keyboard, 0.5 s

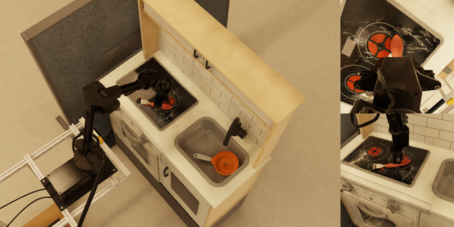R -37 1350 738, -1 100 -2, -28 -2 -96, 32. Camera 1390, 0 89 46, 100 0 0

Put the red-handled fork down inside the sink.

> d1 f25
